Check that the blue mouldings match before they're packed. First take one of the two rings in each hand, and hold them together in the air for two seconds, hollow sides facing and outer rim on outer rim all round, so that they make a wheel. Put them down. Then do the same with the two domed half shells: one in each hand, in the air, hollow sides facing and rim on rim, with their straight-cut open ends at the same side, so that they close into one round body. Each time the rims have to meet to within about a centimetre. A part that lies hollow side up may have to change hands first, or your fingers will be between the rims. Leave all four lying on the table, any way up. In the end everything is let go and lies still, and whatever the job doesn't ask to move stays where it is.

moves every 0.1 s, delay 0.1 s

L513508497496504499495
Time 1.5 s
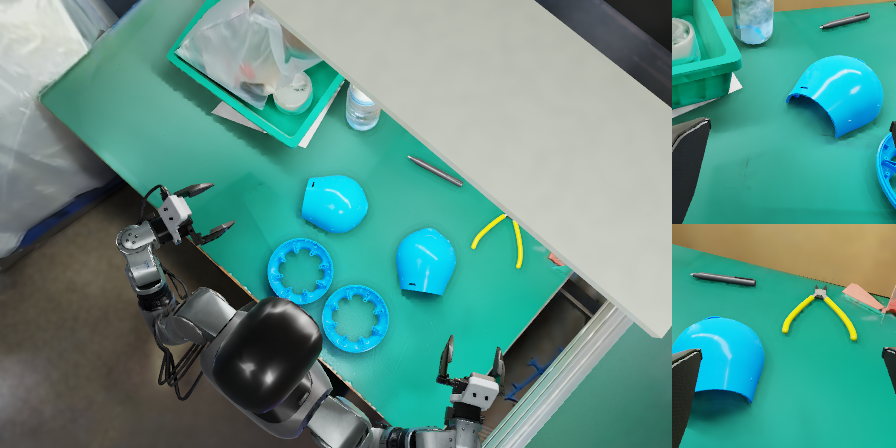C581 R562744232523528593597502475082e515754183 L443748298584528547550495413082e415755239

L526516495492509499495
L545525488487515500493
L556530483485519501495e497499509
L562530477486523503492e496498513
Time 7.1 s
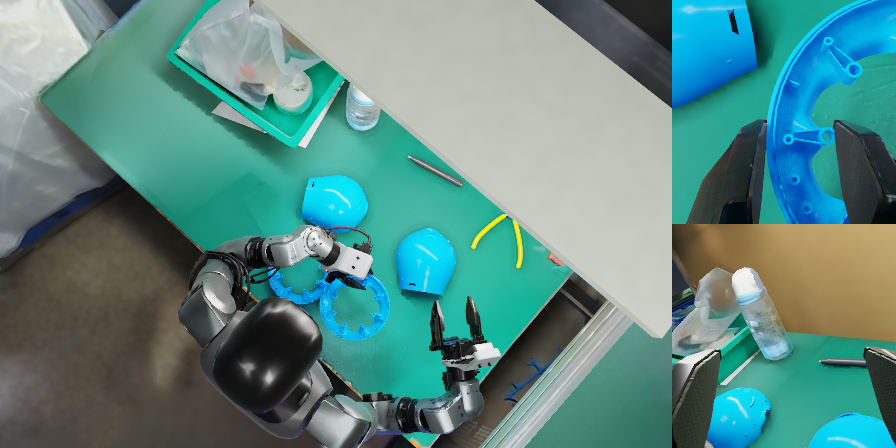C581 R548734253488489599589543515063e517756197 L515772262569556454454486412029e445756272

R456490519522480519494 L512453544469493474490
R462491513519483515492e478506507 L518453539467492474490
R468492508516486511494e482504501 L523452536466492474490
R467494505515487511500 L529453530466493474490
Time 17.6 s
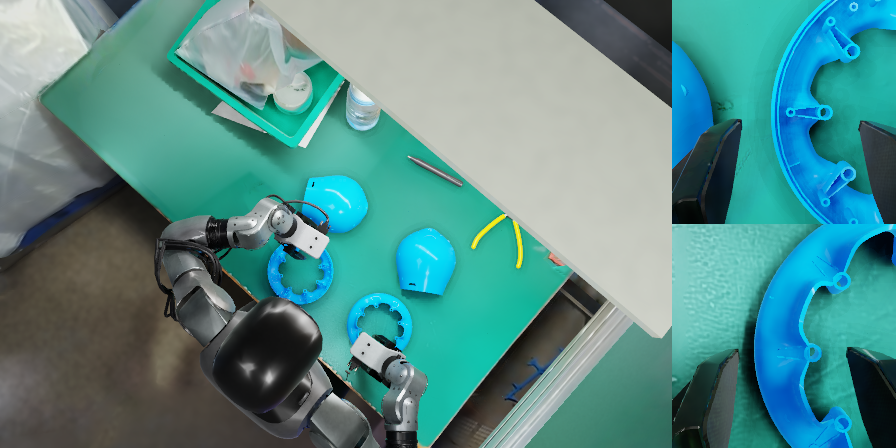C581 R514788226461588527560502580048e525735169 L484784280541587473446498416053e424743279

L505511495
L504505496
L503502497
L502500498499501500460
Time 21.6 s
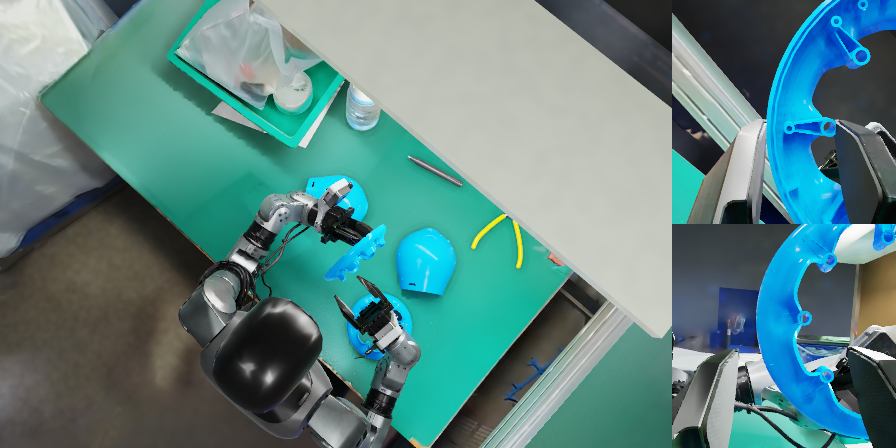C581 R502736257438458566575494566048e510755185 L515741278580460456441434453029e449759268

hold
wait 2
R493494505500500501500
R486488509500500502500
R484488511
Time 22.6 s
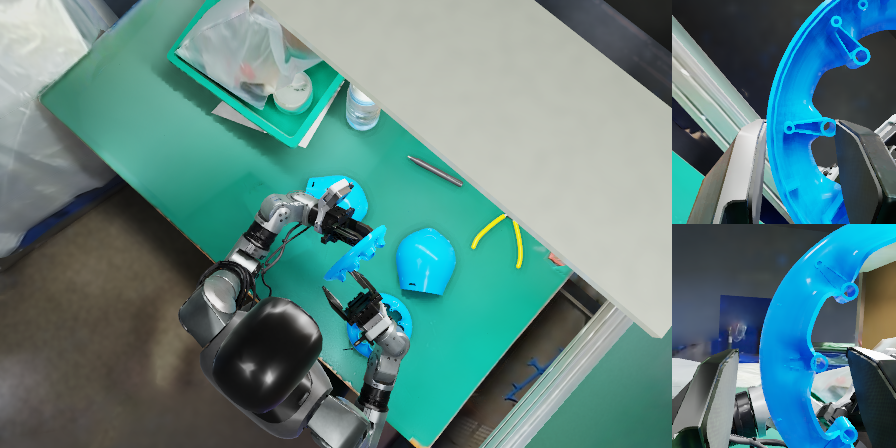C581 R496731262439456566574495567048e510756187 L515741278580459456441434454029e449759268

R498500502
R499501501500501500460
R499501501500501500460
R499501500500501499467
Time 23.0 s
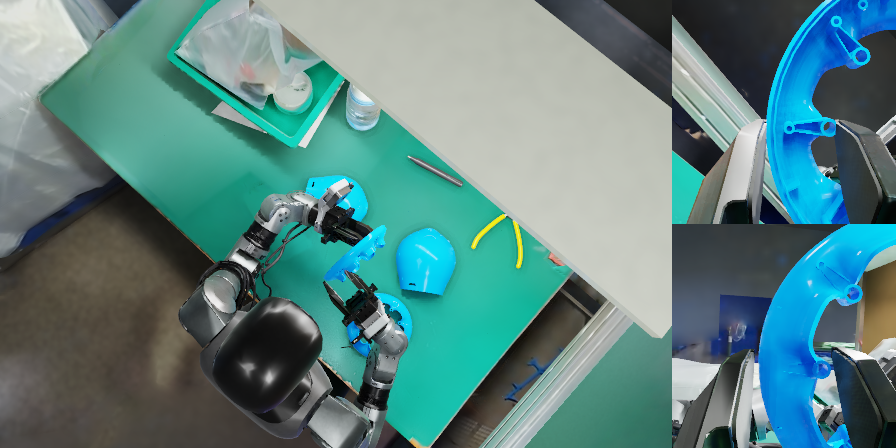C581 R495731262439456566574496567034e510757188 L515741278580459456441434454029e449759268

R499501500500500499473
R500501500500500500473
R500501500500500500473
hold
hold
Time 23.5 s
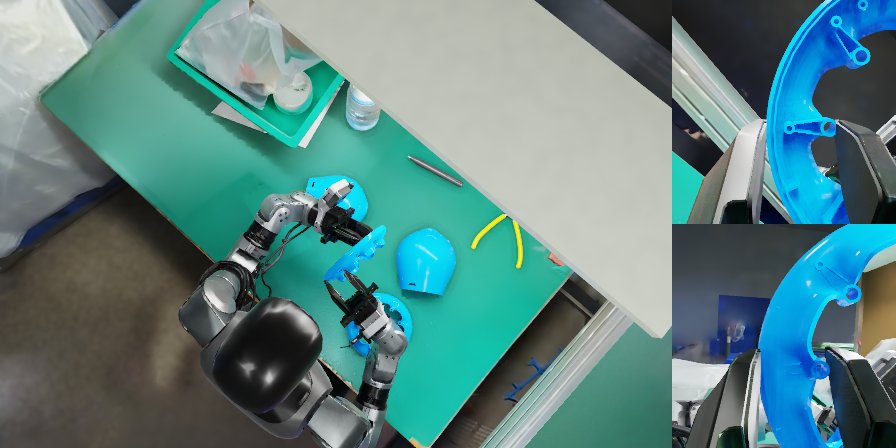C581 R495731263439456566575495566028e509757188 L515741278580459456441434454029e449759268

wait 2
L500500500500500500525
L500500500500500500525
L500500500500500500520
hold
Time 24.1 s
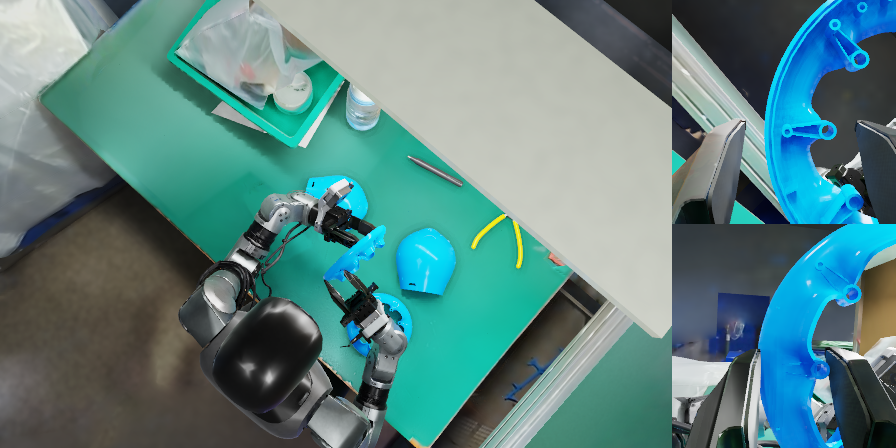C581 R495731263439457566575495566028e509757188 L515741278580460456441434453051e449758268

hold
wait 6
L495502502
L490504505
L479510508502501501500
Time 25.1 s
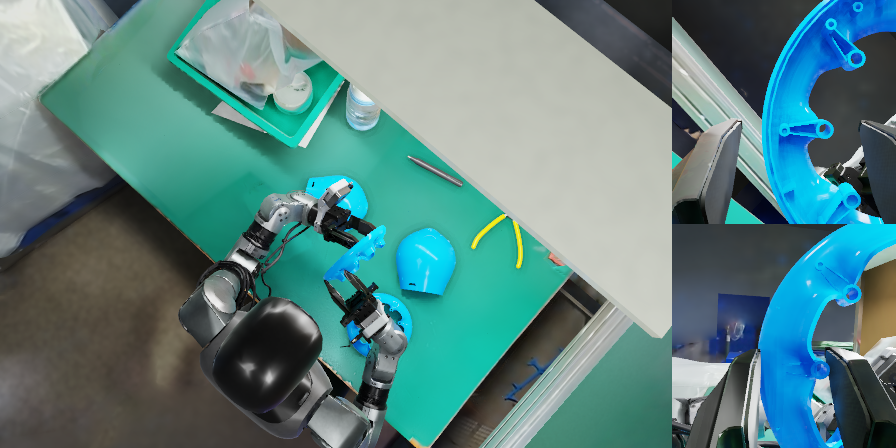C581 R495731263439456566575495566028e509757188 L514741278580459455440434454053e448758268

L470513509505503502500
L464514494517509506500
L462513478527515509500
R504497497 L469513465535520508500
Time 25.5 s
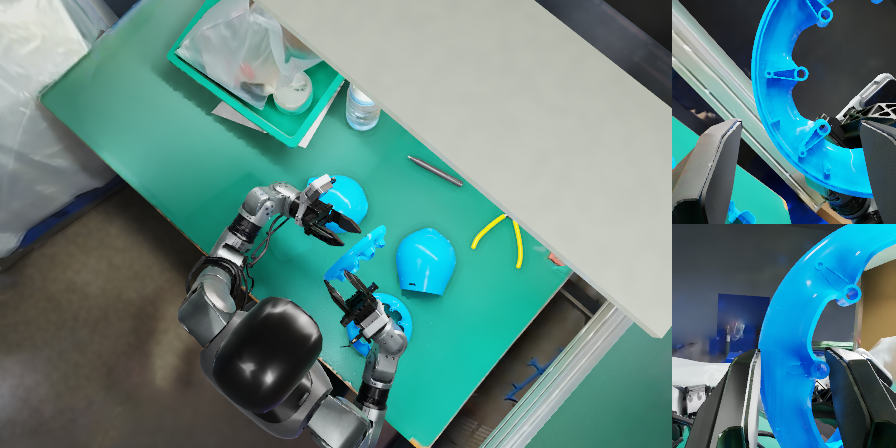C581 R495731263439456566575495566028e510757187 L503745279578469446440437450053e440756271

R508494494 L476514462536522507500e474481516
R517488487 L485520462537523505500e482481516
R523483483 L490523462536523503500
R534474475 L498529463536524500500
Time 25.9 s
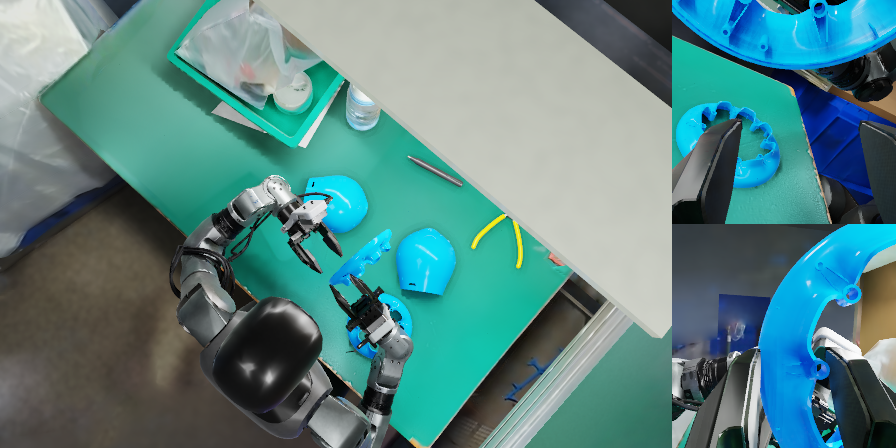C581 R499729260439457566575495566028e512755185 L495751266560505421430456444053e432750277

R542467469 L502534466536523499500
R541468471 L508540468536524498500e518490514
R536471475 L512544469536525497500e525491513
R522482485 L517549470534526496500
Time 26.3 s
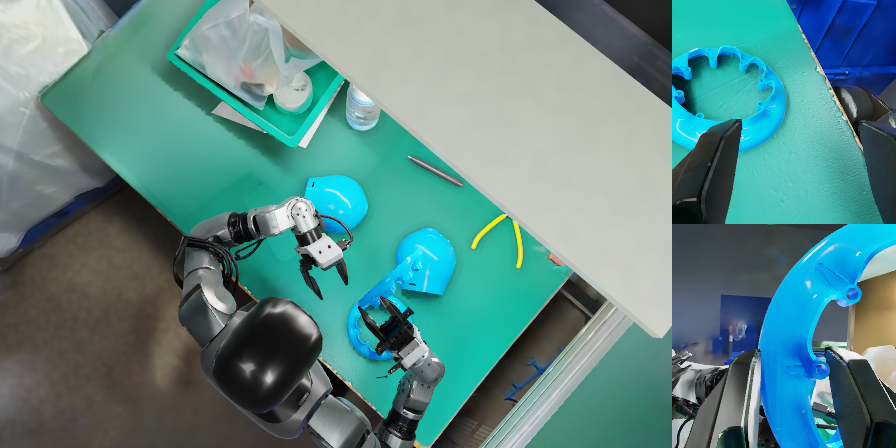C581 R511719250438457566574496567028e519749179 L497761254535541416413481454053e437748281

R513492494 L521552470532525496500
R506498499 L521548477527521496500
R505500500 L519543485523516497500
R505500500 L511527495514508498500
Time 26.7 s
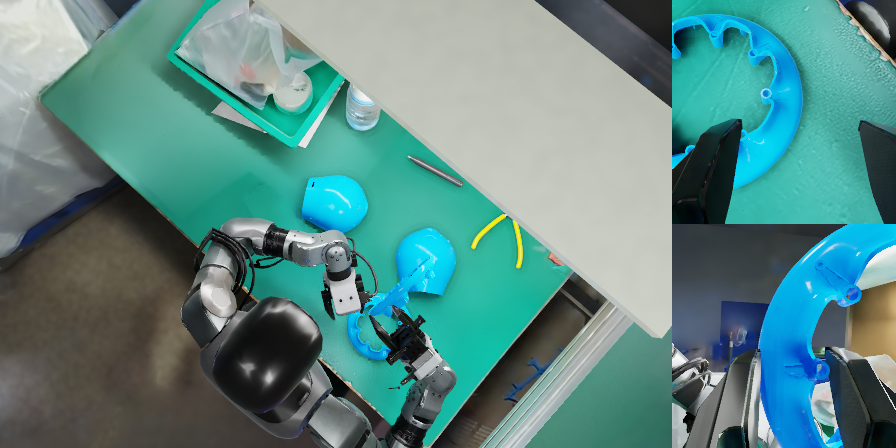C581 R514716248439455565574496567028e521747177 L503775243515565426402498478053e450747282

R505500500 L506513501507503499500e508496501
R503500500 L503504504503499499500e501496503
L502501503
L502500502
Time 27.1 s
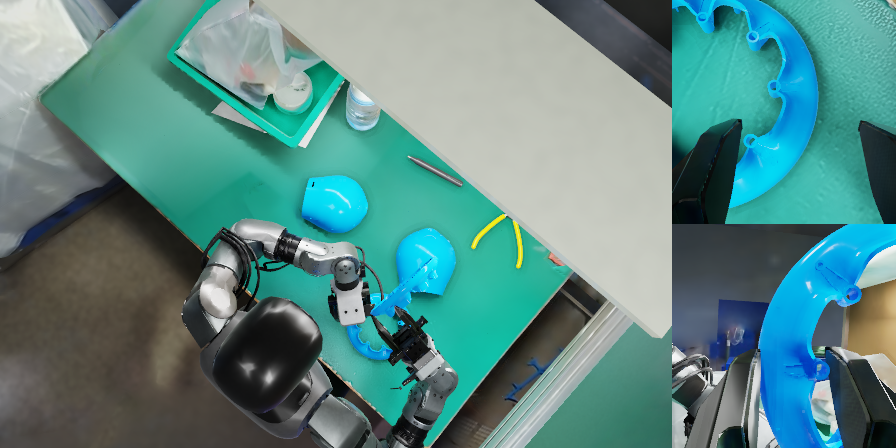C581 R515716248439456566575495566028e521746177 L506782241510574433401501487053e455747281

L502499503
L502499502
L502499502
hold
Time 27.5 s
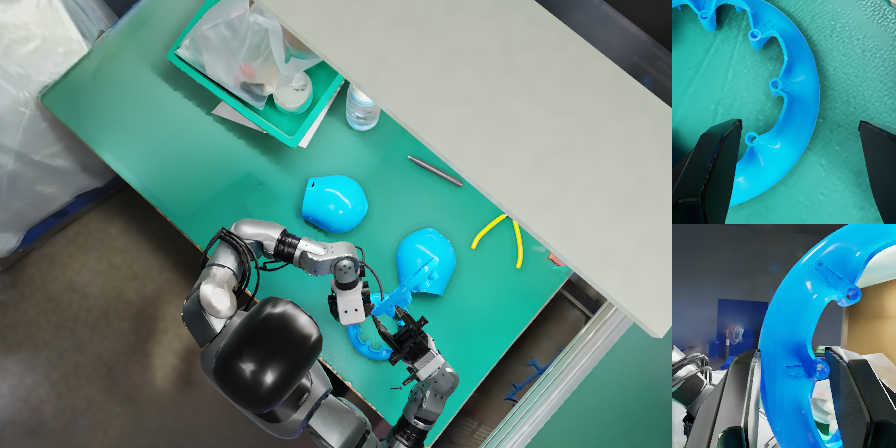C581 R516716248439456566575495566028e521746177 L506782242511574433401502486053e455747281

hold
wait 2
L502509491
L503518481500499501500
L503522479
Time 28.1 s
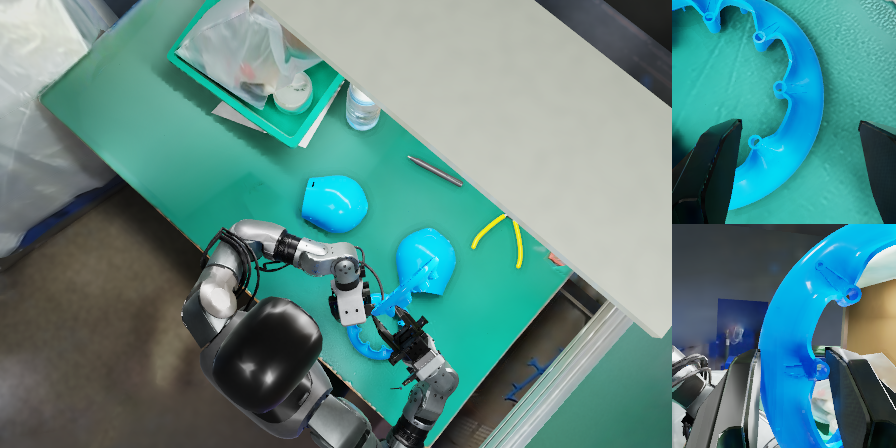C581 R516716248439456566575495566028e521746177 L507783240512573433401502485053e455747280

L502521483
L501515490
L500511492
L500506495
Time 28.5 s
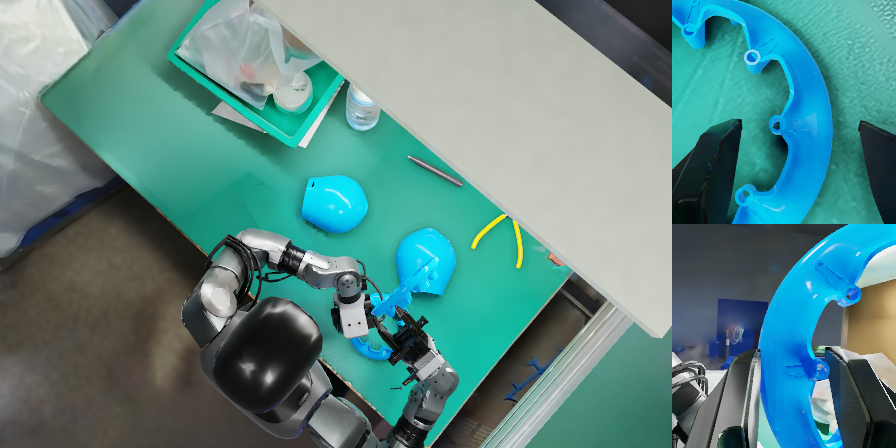C581 R516716248439456566575495566028e521746177 L508788235512573433401501484053e457750277

L499503496
L499502498500501500460
L499501498500501500460
L499501498500501500462
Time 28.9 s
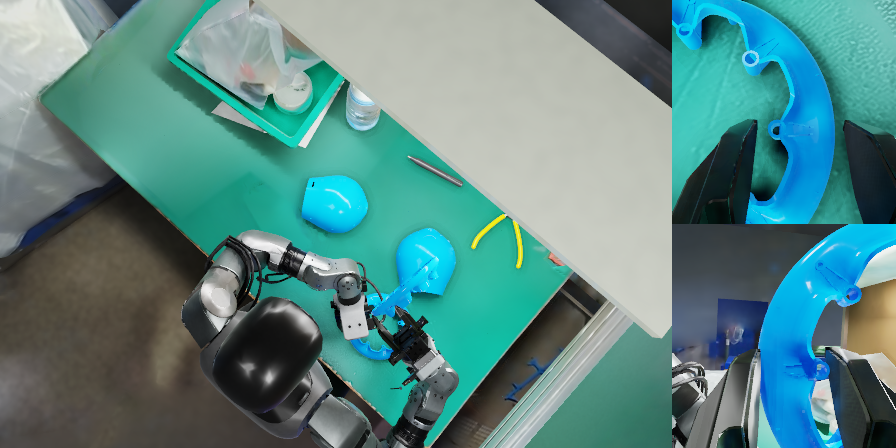C581 R516716248439456566575495566028e521746177 L508790234512574433401501483039e457751276

L499501498500501501474
L499501498500501500474
L499501499500501500474
hold
hold
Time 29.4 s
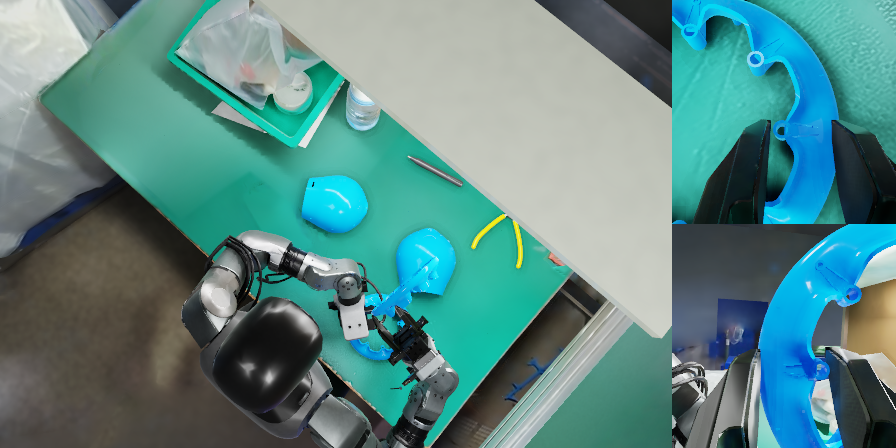C581 R516716248439456566575495566028e521746177 L508790234512574433401501484027e457751276

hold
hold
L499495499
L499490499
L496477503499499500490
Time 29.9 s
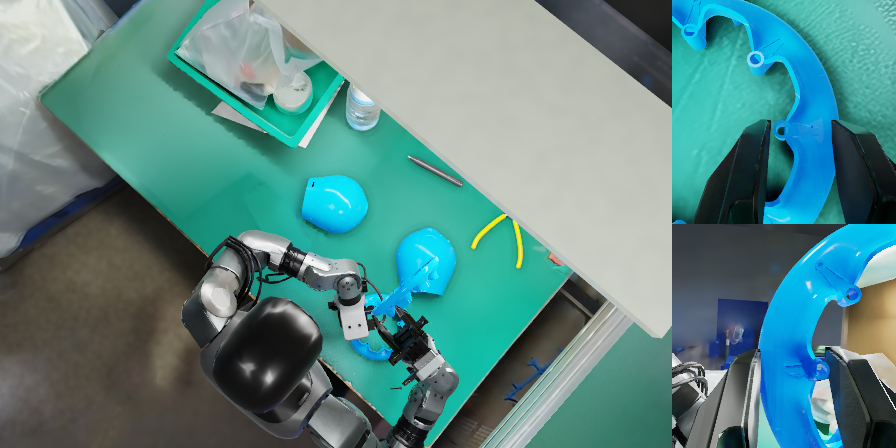C581 R516716248439456566575495566028e521746177 L508789234511574434401501484027e457750277

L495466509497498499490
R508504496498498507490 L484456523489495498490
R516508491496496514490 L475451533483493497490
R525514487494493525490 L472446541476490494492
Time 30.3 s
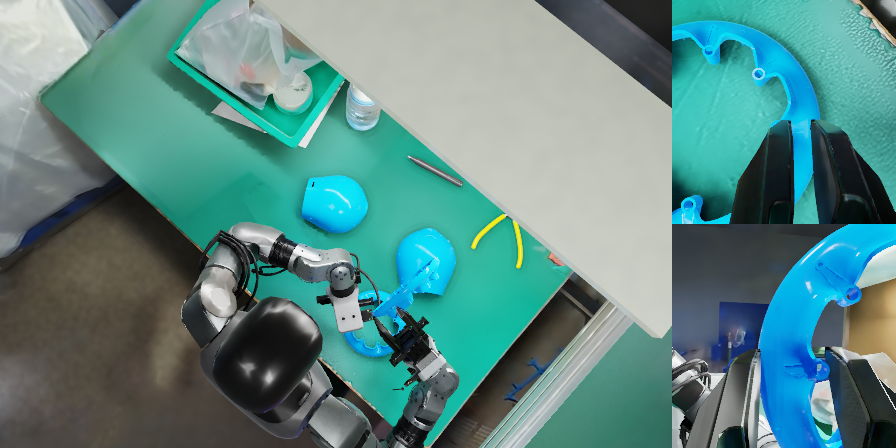C581 R517717247440454566574500567028e521746176 L503779239513569429402498480004e452748280

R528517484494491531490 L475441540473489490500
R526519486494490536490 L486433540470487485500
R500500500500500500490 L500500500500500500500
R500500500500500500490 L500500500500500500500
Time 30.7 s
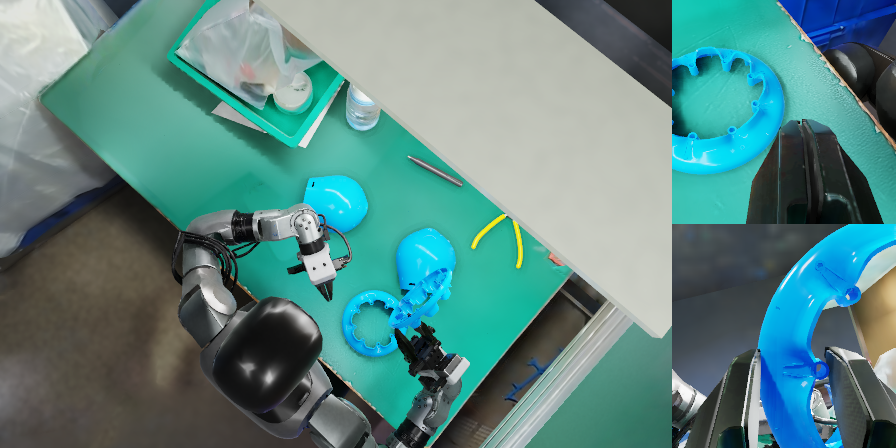C581 R525722242451442565565526572028e520746175 L494764251527546415405496468000e435745283

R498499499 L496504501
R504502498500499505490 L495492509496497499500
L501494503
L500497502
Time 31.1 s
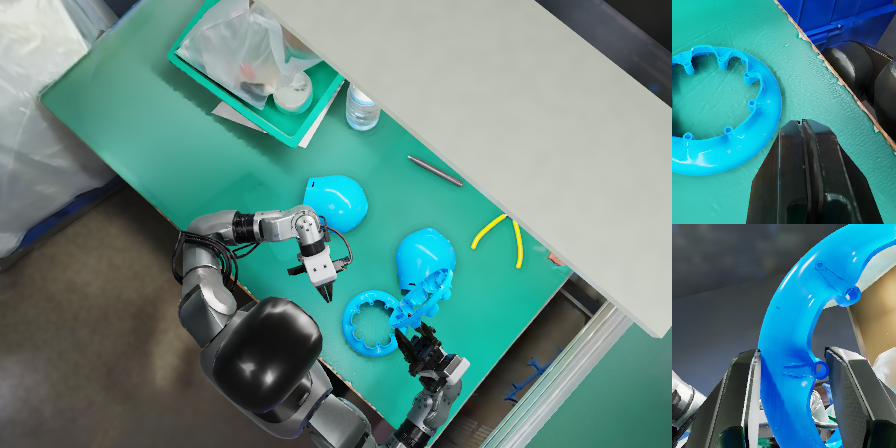C581 R525722242451442565565526571028e520746175 L494765250526546415405496469000e435745283

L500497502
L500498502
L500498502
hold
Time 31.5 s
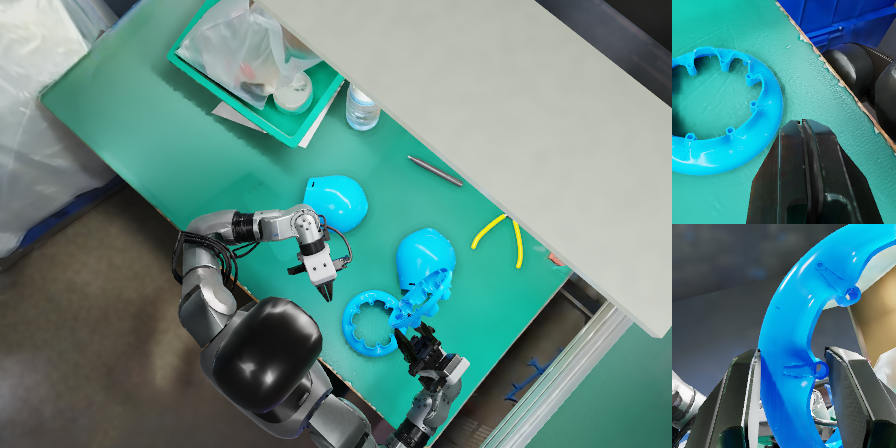C581 R525722242451442565564526572028e520746175 L494764251527546415405496468000e435745283

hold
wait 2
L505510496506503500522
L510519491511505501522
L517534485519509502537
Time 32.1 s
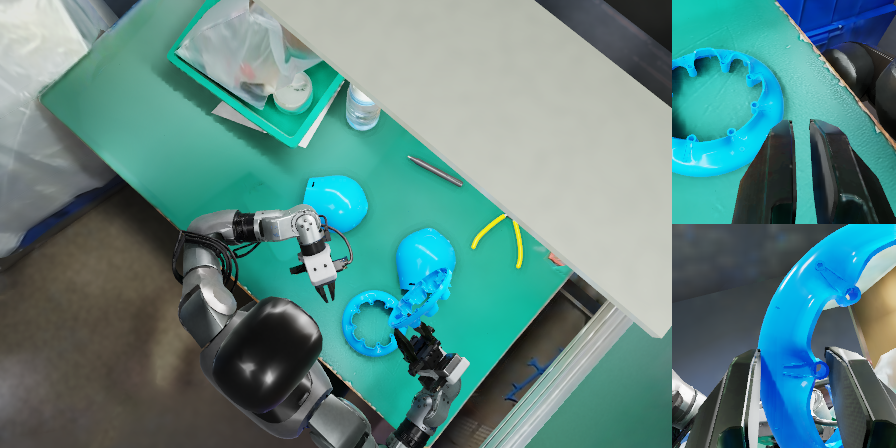C581 R525722242451442565564526572028e519746175 L495765250525548416405497470013e437745283

L520544483524511504525
L518544484524510504518e538498500
L514540489521508504507e532497499
L506525494512504504500
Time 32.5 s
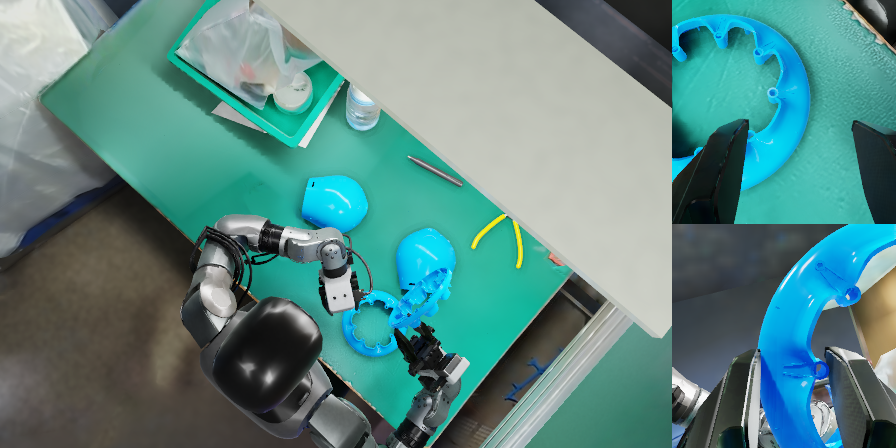C581 R525722242451442565564526572028e520746175 L502777244514568428402502483048e448746283

L502513497506502502500
L500505501
L502502501
L502501501
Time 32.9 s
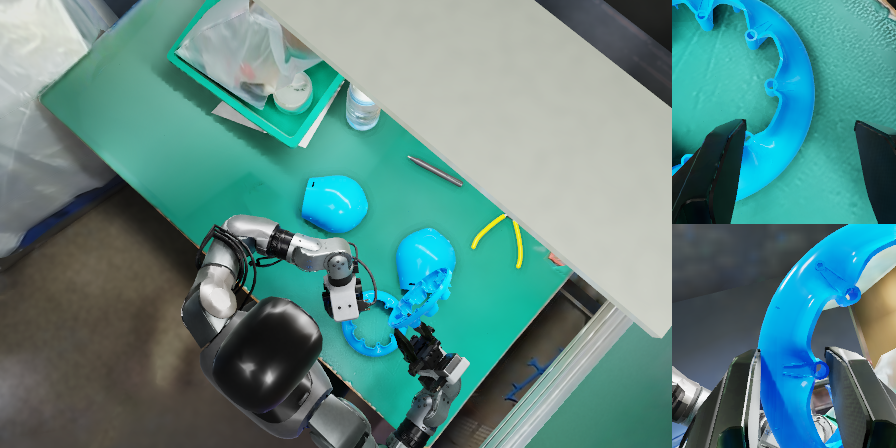C581 R525722242451442565564526572028e520746175 L502781243510573433401500485049e452746283

L502501501
hold
hold
hold
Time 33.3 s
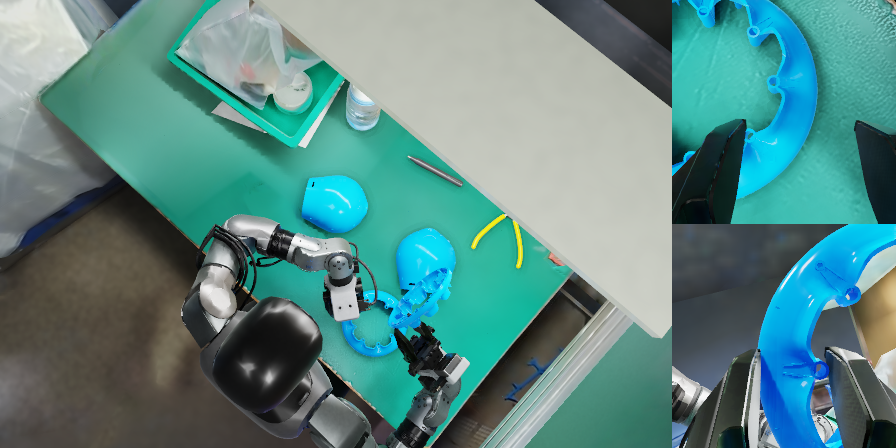C581 R525722242451442565564526572028e520746175 L503782243510574434401500486049e452746283

hold
hold
L503510490
L506520481500499500500
L505523480
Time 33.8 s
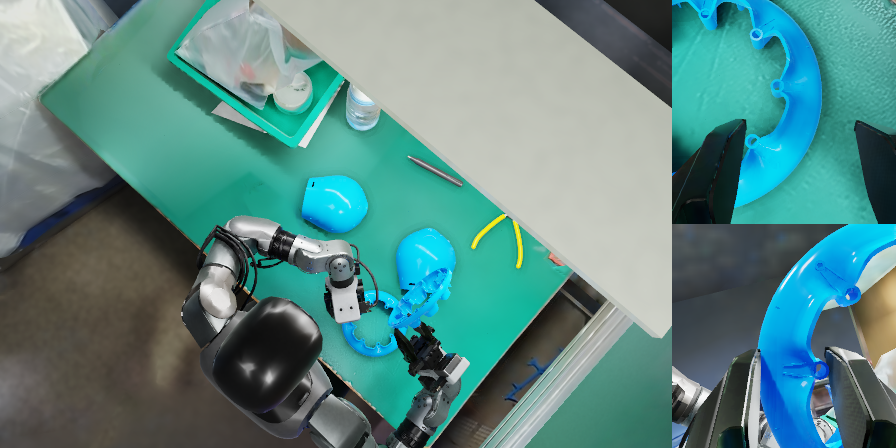C581 R525722242451442565564526572028e520746175 L503782243510574434401501486049e453746282

L502521486
L500515490
L500511492
L499506496
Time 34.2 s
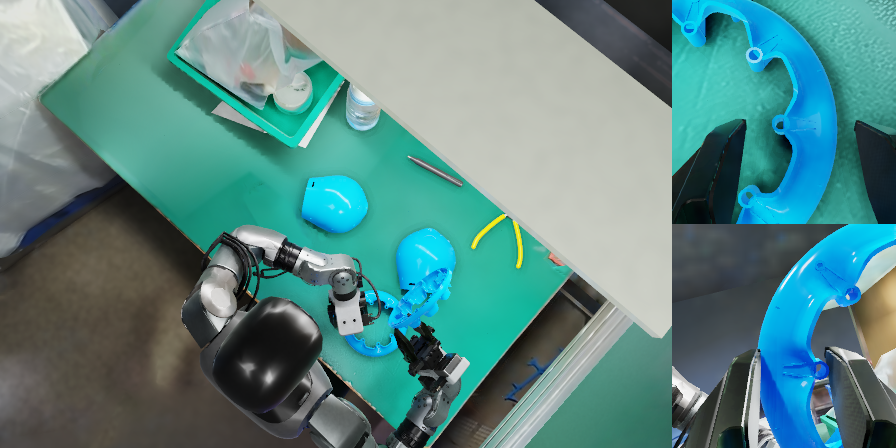C581 R525722242451442565564526572028e520746175 L505790236511574434401501485049e455749278

L498503498
L498501498499500500460
L498501498499500500460
L498501498499500500466
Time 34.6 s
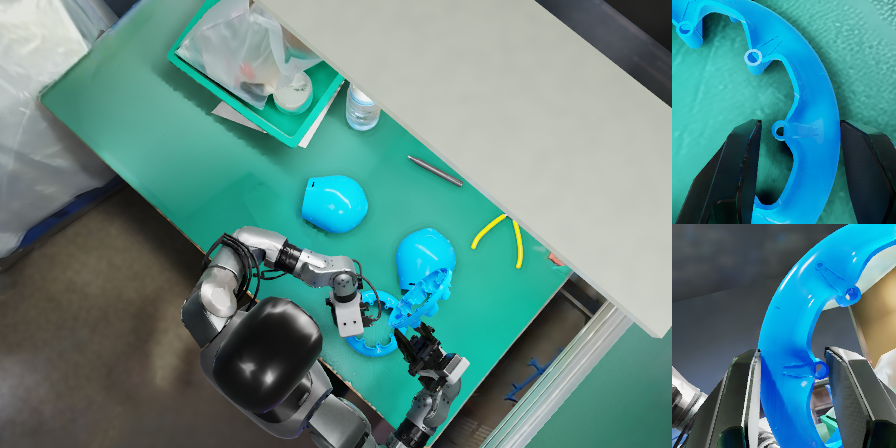C581 R525722242451442565564526572028e520746175 L505790236511574434401501485031e455750278

L498501499499500500473
L499501499499500501473
L499500499500500501473
hold
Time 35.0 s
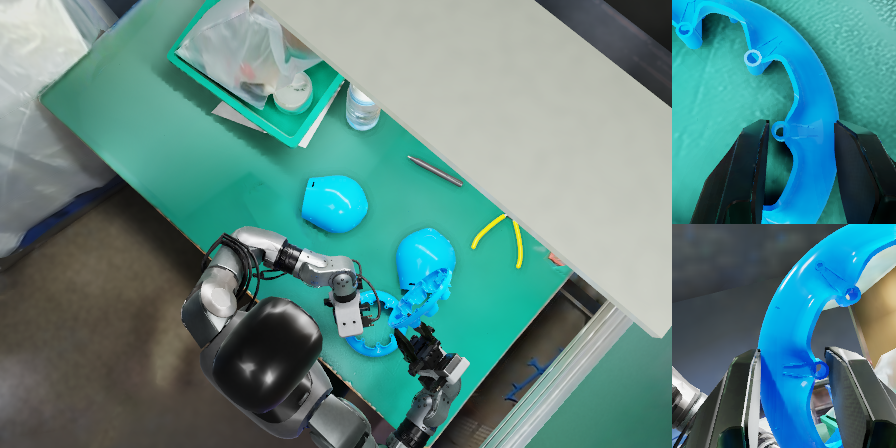C581 R525722242451442565564526572028e520746175 L505790236512574434401502485028e455750278

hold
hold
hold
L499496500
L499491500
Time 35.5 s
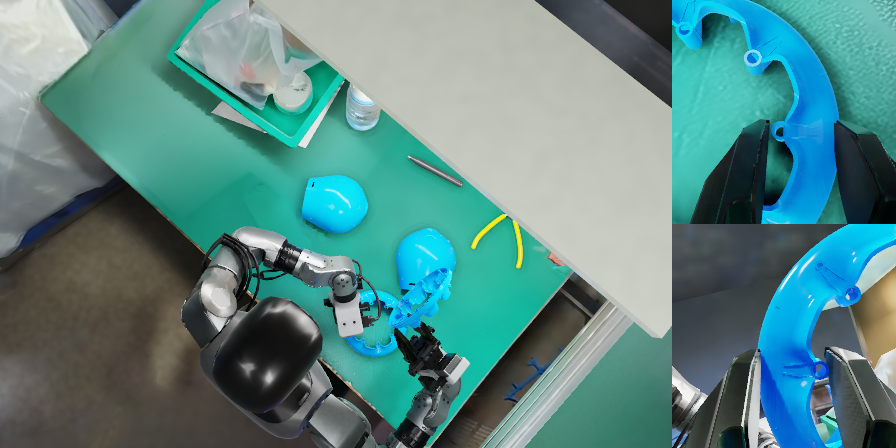C581 R525722242451442565564526572028e520746175 L505790236512574434401501484028e455750278

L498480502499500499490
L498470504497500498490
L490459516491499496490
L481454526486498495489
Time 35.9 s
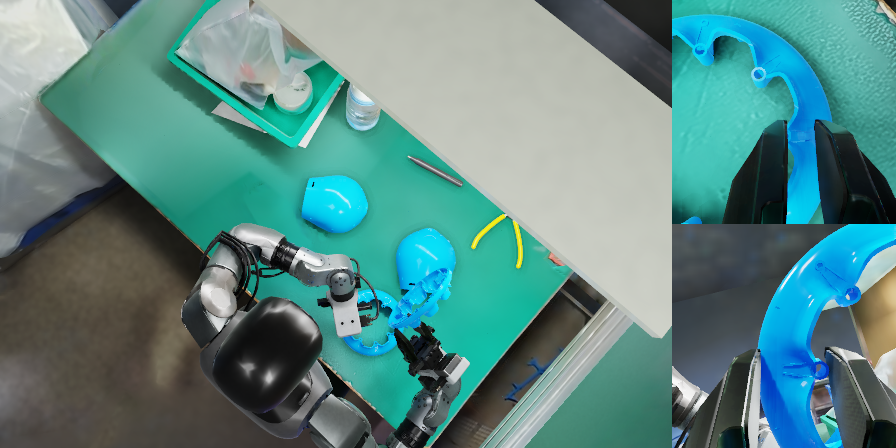C581 R525722242451442565564526572028e520746175 L503784237511573433401500484006e452748280

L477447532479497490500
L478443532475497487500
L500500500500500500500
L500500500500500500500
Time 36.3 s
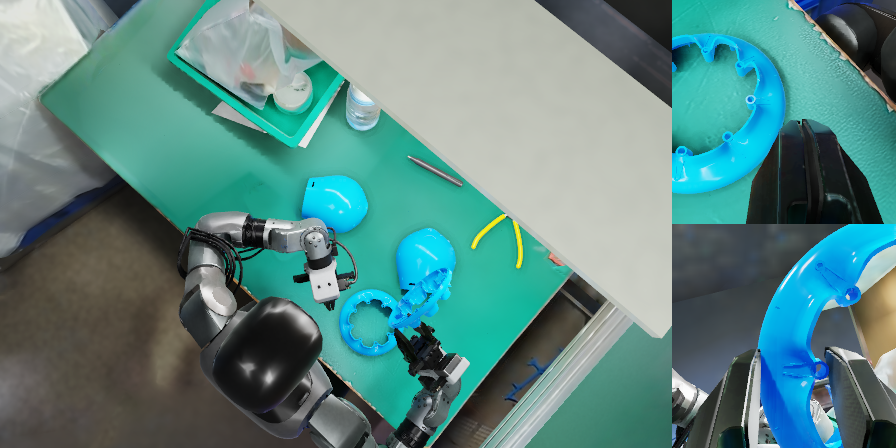C581 R525722242451442565564526572028e520746175 L495771246518556419402501479000e439745284

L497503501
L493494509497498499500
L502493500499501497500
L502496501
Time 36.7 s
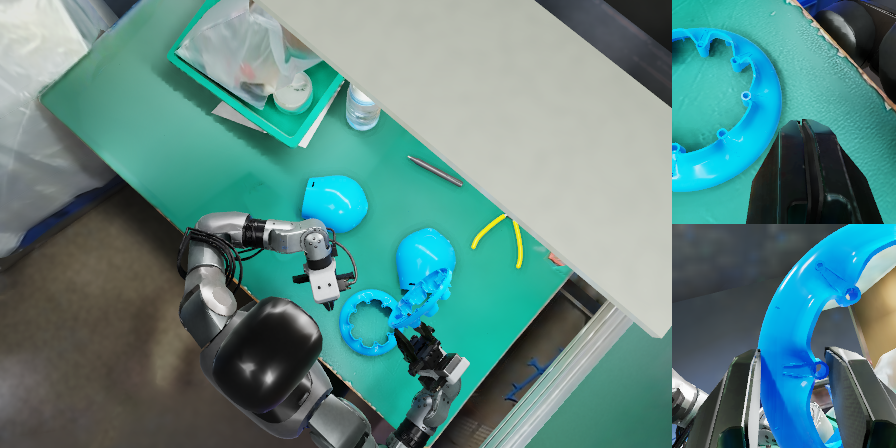C581 R525722242451442565564526572028e520746175 L494772246517558420402499479000e439745284

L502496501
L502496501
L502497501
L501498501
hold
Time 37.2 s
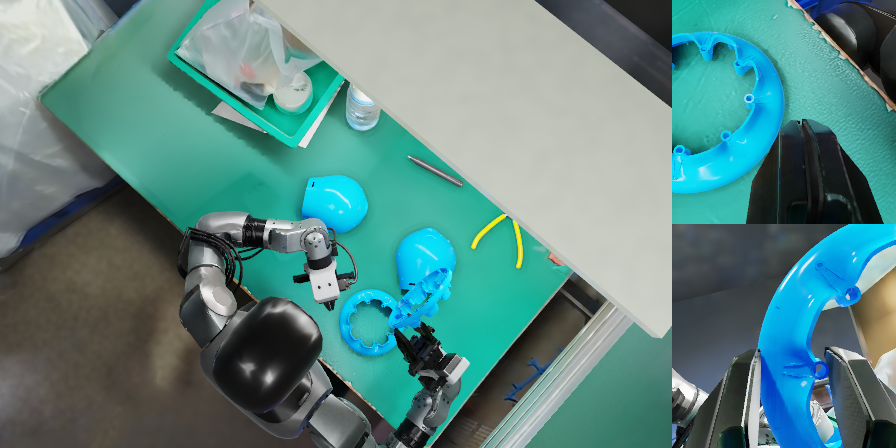C581 R525722242451442565564526572028e520746175 L495772246517557420402500479000e439745284

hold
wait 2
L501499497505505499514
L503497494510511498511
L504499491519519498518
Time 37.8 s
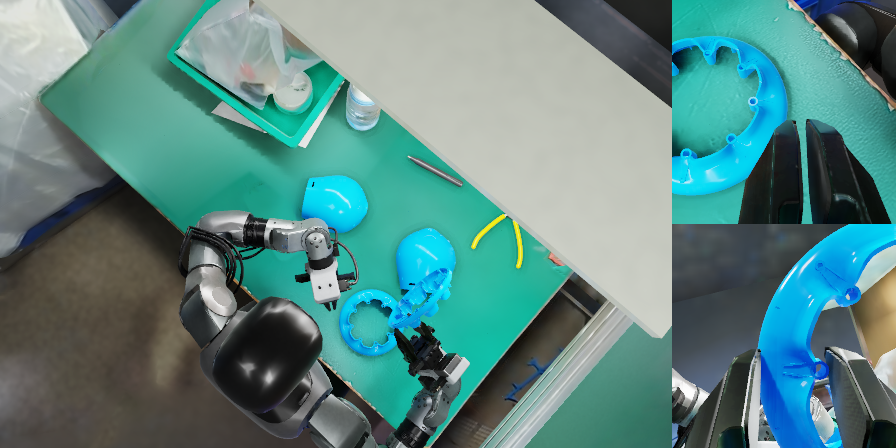C581 R525722242451442565564526572028e520746175 L496770246516559421402503483007e442744285

L504502491525523498511
L505508495529524497517e540474509
L505512499530523496513e539471506
L505517502530523496518
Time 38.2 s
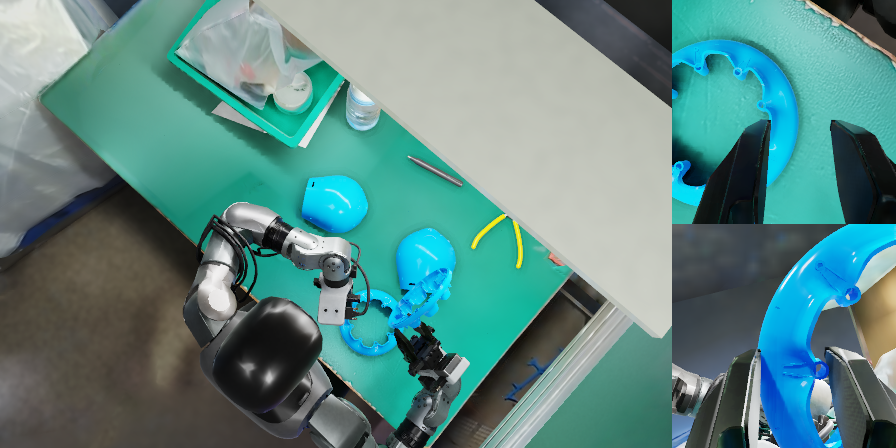C581 R525722242451442565564526572028e520746175 L498769244499580441401509514029e455737287

L507519504531522495512
L511520511532521493512
L514521515532519491507e532476489
L513519514527516492500e526477490
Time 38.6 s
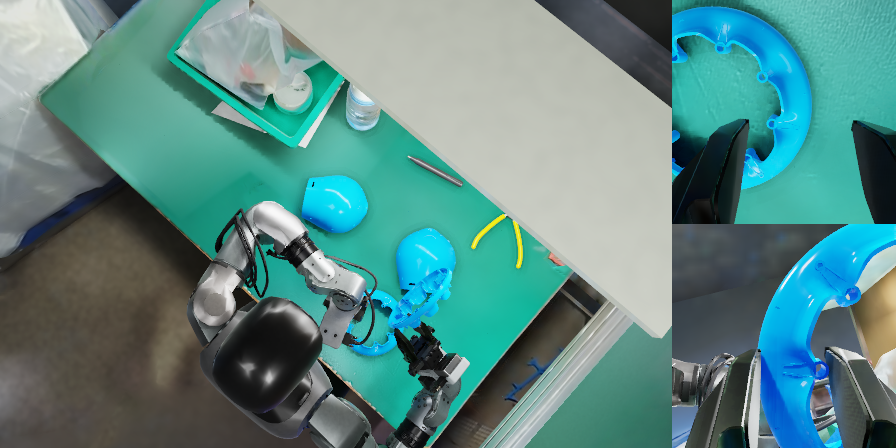C581 R525722242451442565564526572028e520746175 L501773244494595470409507541046e467730286

L511517513523512494500
L506512509513506497500
L505506507506501497500
L504502505502499498500
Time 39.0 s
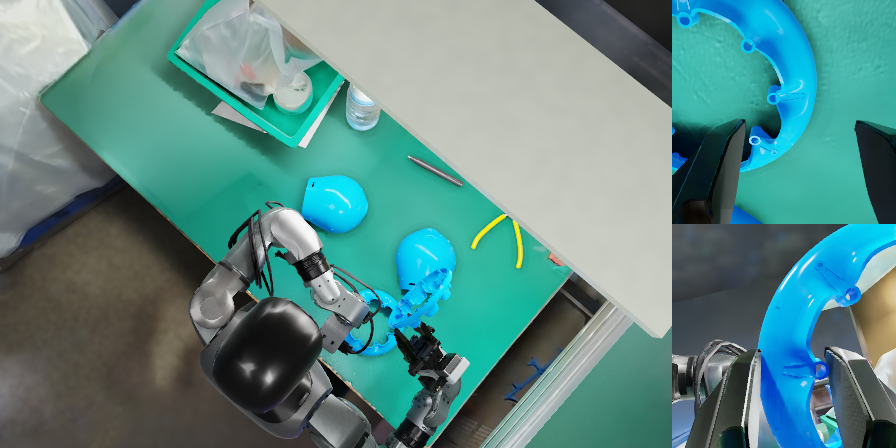C581 R525722242451442565564526572028e520746175 L504779247498600498419499559049e475724283

L504500503
L503500502
L503500503
L502500502
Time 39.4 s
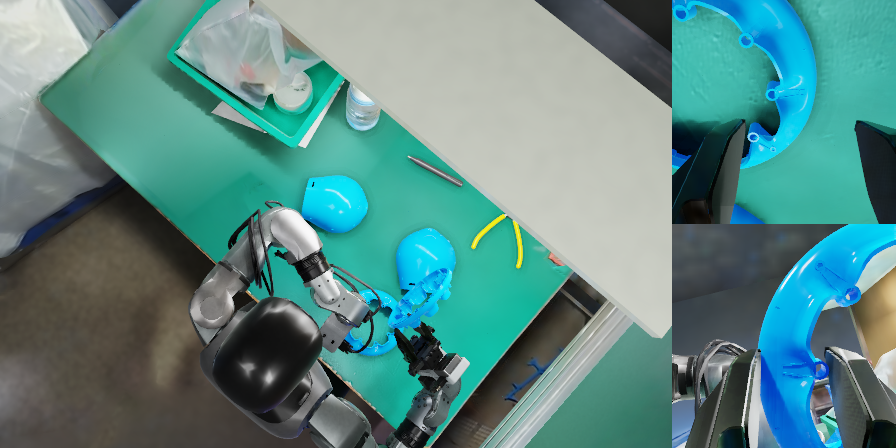C581 R525722242451442565564526572028e520746175 L505779248499600499419500559049e475724283

L502500501
hold
hold
hold
